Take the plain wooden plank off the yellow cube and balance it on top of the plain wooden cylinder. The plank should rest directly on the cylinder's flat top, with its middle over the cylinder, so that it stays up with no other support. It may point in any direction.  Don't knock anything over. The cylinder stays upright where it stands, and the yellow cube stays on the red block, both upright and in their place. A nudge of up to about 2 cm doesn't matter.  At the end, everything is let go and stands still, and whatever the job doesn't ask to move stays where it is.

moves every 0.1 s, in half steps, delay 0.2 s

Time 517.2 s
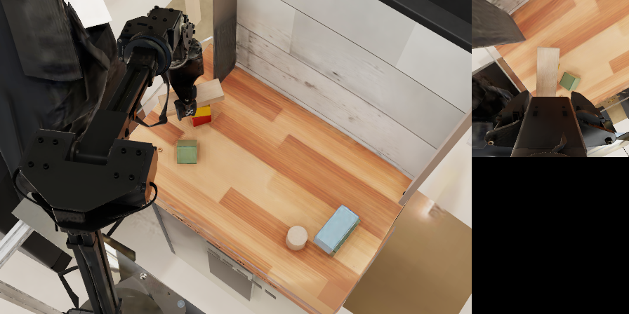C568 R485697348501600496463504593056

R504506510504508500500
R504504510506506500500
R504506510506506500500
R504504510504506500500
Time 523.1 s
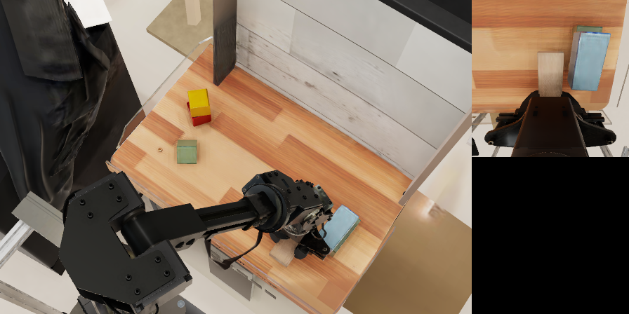C568 R523710299501600498419502559029

hold
R504498498
hold
hold
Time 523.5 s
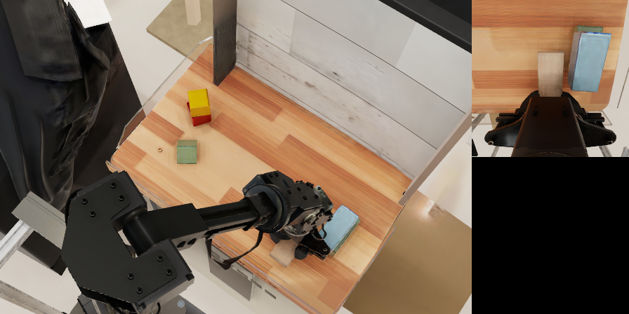C568 R523710299501600498419502558029

hold
R500500498500498500519
R500500498500500500519
R500500500500500500515
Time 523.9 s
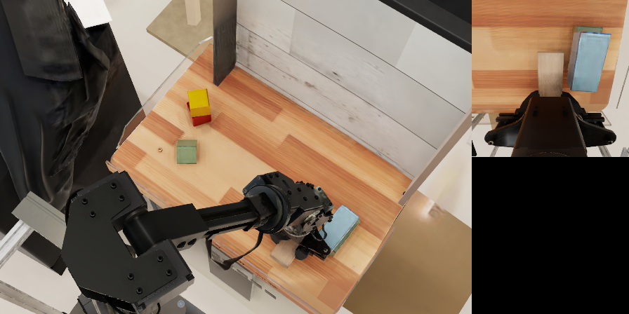C568 R523710299501600498418502557031

hold
hold
hold
hold
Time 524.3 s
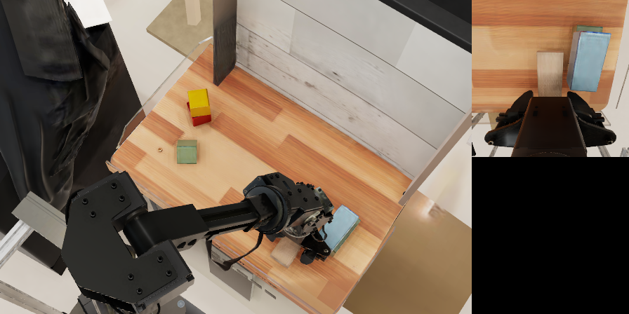C568 R523710299501600498418502558046

R500470500500500500509
R500440500500500500509
R498412500500500500505
R494400498
R498434498
R496476496
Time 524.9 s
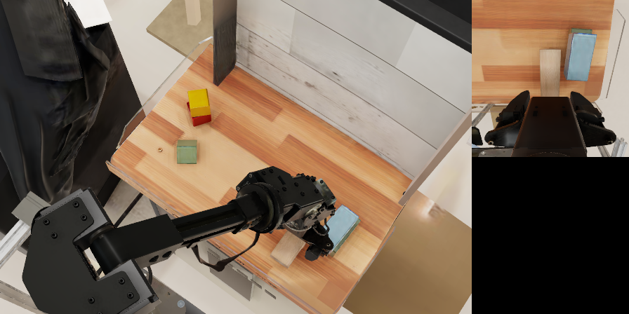C568 R523699299502600500418502558055

R492494494496500508500
R490496492494500508500
R490496492494500508500
R490496494496500508500
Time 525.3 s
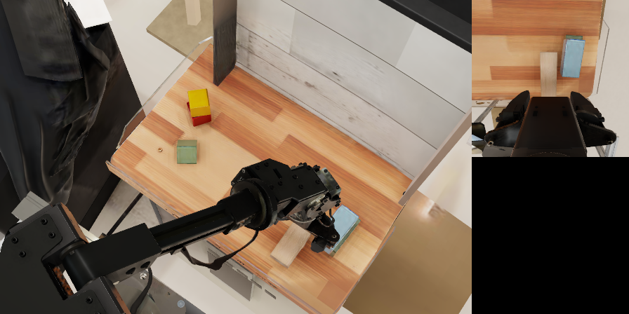C568 R524694300505600501418503558055

R496498496
hold
hold
hold
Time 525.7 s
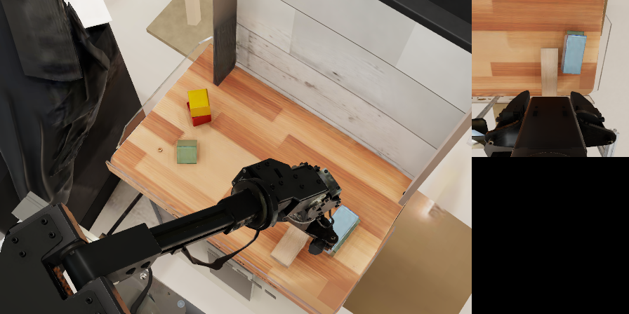C568 R523693299502600499419502558055

hold
hold
hold
hold
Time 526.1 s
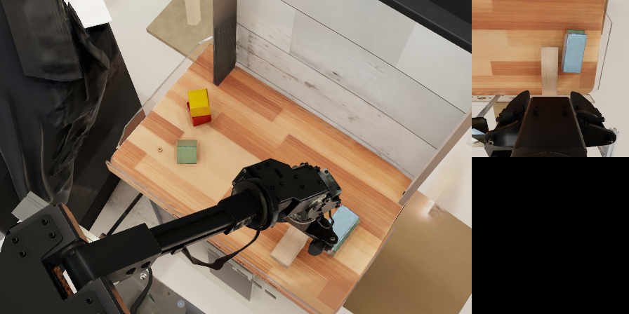C568 R523693298502600499418502558055

hold
hold
hold
hold
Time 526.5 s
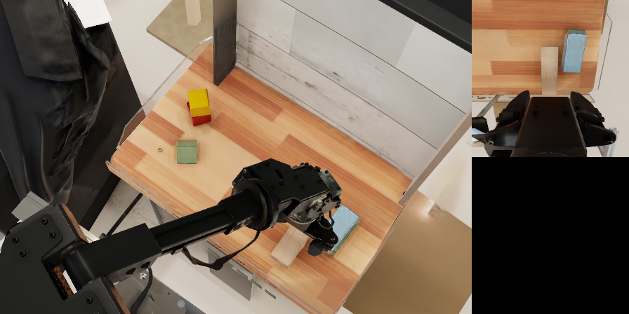C568 R523693298502600499418502558055

hold
hold
hold
hold
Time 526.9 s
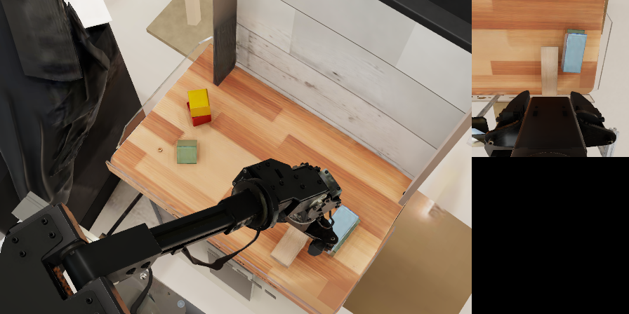C568 R523693298502600499418502558055

done
